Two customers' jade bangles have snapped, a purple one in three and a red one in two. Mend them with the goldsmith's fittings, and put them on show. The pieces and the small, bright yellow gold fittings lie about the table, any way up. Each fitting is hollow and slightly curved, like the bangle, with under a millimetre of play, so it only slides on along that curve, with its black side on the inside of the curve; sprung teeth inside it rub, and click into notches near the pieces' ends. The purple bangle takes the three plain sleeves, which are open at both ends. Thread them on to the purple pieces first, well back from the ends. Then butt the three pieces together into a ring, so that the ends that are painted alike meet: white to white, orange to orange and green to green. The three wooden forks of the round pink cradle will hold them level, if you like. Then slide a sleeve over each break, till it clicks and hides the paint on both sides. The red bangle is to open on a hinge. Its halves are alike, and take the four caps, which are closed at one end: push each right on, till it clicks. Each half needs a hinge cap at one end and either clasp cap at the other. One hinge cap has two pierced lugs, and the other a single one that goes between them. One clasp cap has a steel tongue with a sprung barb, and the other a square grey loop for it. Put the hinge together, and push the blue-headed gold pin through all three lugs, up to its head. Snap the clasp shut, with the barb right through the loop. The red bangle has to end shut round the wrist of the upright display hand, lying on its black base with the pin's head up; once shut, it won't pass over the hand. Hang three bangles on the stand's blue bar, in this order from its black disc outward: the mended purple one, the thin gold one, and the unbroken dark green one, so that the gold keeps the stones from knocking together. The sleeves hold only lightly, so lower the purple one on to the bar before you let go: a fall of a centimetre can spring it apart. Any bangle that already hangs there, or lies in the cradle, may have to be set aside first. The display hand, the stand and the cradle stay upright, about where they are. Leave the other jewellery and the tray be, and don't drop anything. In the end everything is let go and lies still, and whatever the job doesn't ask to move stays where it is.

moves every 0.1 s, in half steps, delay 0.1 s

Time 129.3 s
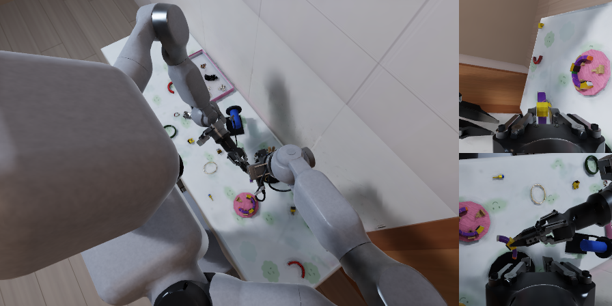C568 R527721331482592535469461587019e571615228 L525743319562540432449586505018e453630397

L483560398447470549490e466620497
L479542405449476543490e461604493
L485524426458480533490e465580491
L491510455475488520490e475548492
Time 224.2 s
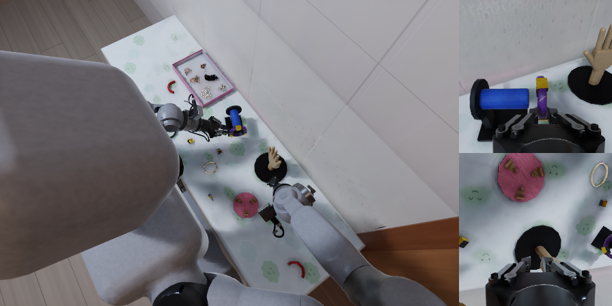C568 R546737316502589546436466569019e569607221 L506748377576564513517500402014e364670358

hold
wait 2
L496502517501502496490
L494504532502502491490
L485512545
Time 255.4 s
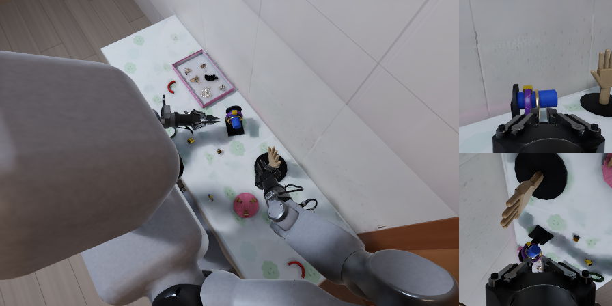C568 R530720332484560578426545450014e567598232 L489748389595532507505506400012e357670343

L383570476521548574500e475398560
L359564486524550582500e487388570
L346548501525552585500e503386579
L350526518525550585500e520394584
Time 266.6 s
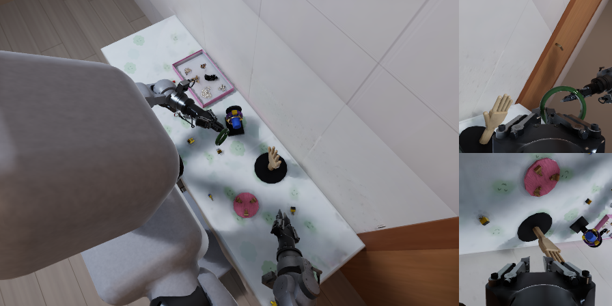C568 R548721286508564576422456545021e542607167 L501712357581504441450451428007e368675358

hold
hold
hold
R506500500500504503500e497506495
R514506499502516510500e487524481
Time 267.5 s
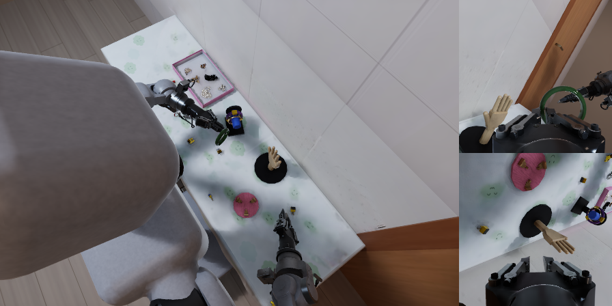C568 R551725288514560579451435558021e536625160 L501712357581504441450451428007e368675358

R454524587527532563500e483648498
R419512621529520567500e498654527
R393494645529508567500e514652557
R364470657527494566500e528638580
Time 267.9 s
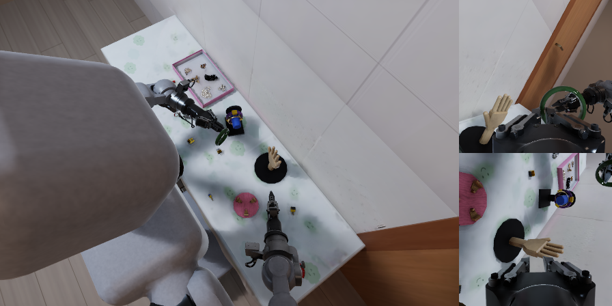C568 R534728312501547588500412547021e535653164 L501712357581504441450451428007e368675358

R353454648523482559500e537614598
R353446627516476548500e542588605
R370450599511476536500e540562598
R396458566509480526500e533538578
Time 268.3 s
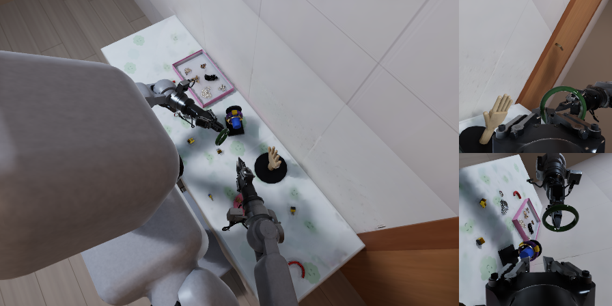C568 R504717339472529591528412537021e541674181 L501712357581504441450451428007e368675358

R439476534504486514500e520518547
R478494513502494504500e507506519
hold
hold
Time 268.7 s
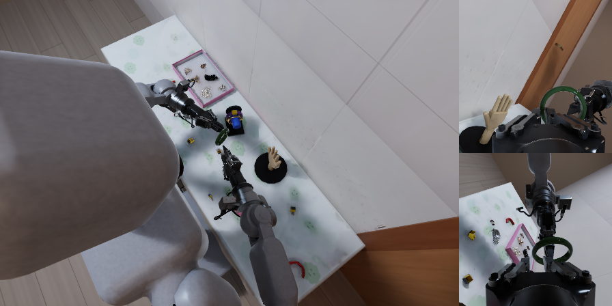C568 R496714343465525590532413537021e544678189 L501712357581504441450451428007e368675358

hold
hold
R496504510
R493508518501500496500
R493512518
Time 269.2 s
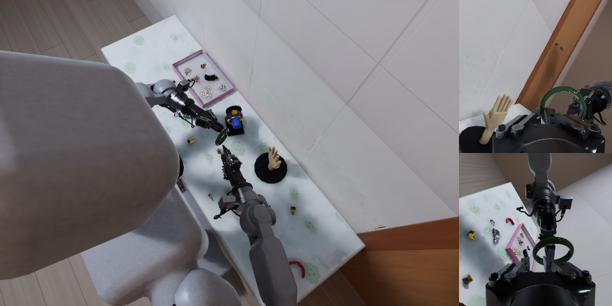C568 R495715345466525590531412536021e544679191 L501712357581504441450451428007e368675358

R496508510
R498506509
R499506510
R496506510
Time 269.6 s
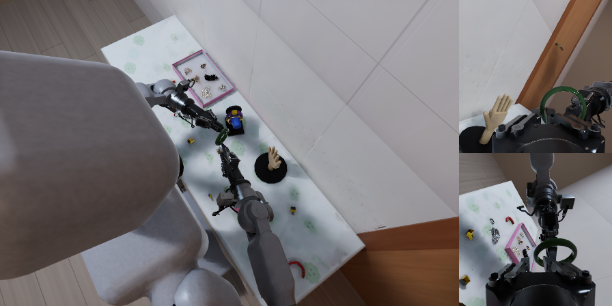C568 R494716347465525590530412536021e544681193 L501712357581504441450451428007e368675358

R498506509
R496506510
R498506511
R499504507
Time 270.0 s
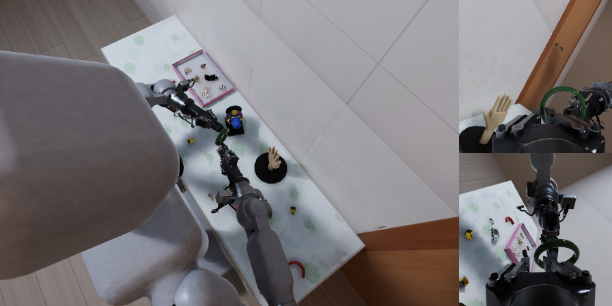C568 R493717350466525590530412536021e544682195 L501712357581504441450451428007e368675358

hold
hold
hold
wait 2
R500500500500500500480
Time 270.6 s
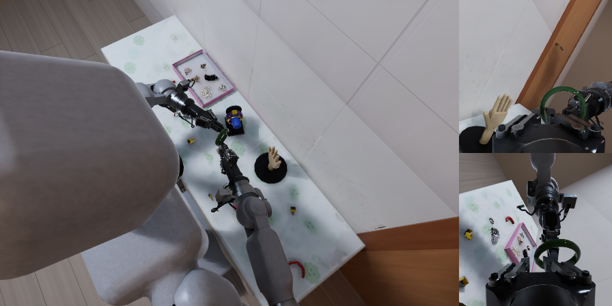C568 R494717350466526590530412536021e544683196 L501712357581504441450451428007e368675358

R500500500500500500480
R500500500500500500488
R500500500500500500494
R500500500500500500494
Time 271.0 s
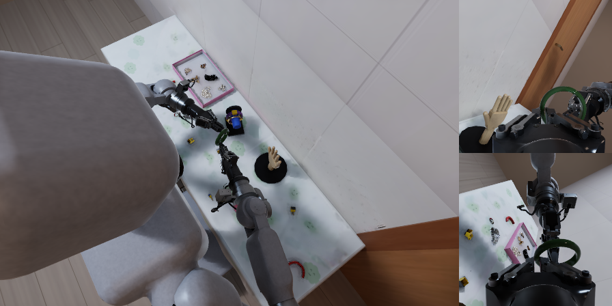C568 R494717350466526590530412536007e544683196 L501712357581504441450451428007e368675358

R500500500500500500494
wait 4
L500500500500500500514
L500500500500500500512
L500500500500500500509
hold
hold
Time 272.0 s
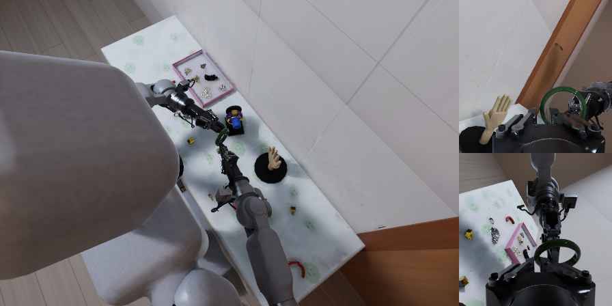C568 R494717350466526590530412536007e544683196 L501712357581504441450451428017e368675358

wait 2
L492500506
L481500513
L476500519
L475500520
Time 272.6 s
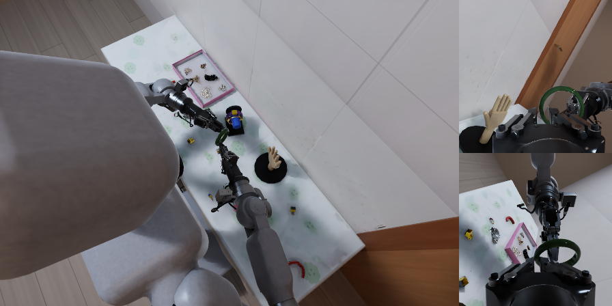C568 R494717350466526590530412537007e544683196 L498711359581503441450451428017e367673359

L475500520
L476502519e493472515
R503512508497506503494 L485502511e496474517
R508524515495514506494 L493504502
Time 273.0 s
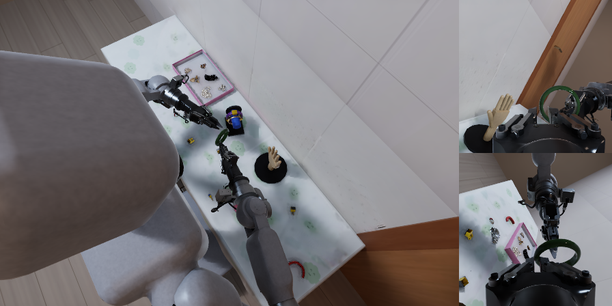C568 R494718351467526591531412537007e543684197 L494711362581503441450452428017e366670360

R507530517495516509494 L497504497
R506530518495514509494
R507532519495514509494
R508530518495516509494 Le499486513
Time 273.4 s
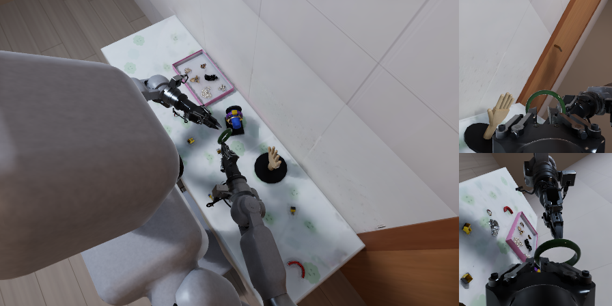C568 R496724355476528593540416536007e540688199 L494711362581503441450452428017e365669361

R508532518494516510494 Le501484514
R510530519494516510494
R514528520495516509494
R511528520495516509494
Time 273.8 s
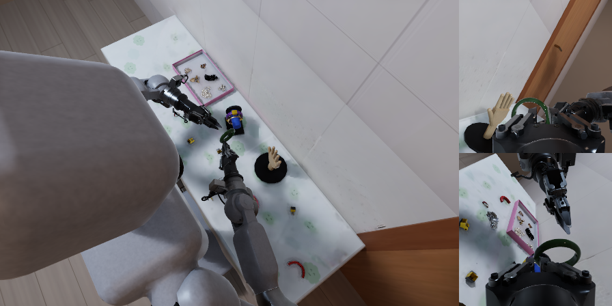C568 R498730358485531594549420535007e535693202 L494711362581504441450452428017e365667362

R511530520495516509494
R510530519495516509494 Le501488511
R513530519493516508494 Le502486513
R513528519495516509494
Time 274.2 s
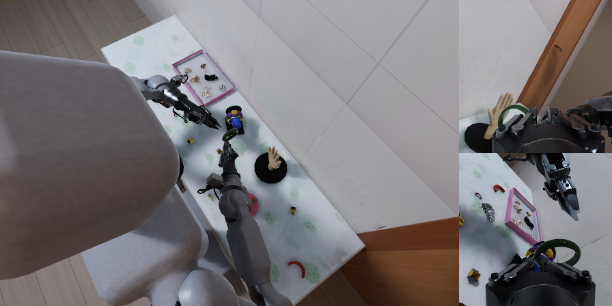C568 R499737362493535594558425532007e530698206 L494711362581504441450452428017e365666363

R513528519495516509494
R511532518493516508494
R513530519495516509494
R513530519495516509494
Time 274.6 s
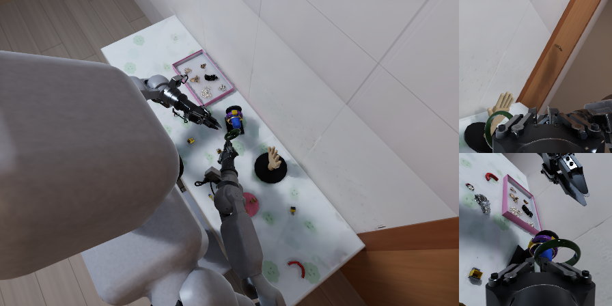C568 R501742366502538592566430528007e525703210 L494711362581504441450451428017e366665364

R513532519493516508494 Le502488510
R511530520495516509494 Le502488513
R513530519495518509494e452524519
R512532516493518508494e450524521
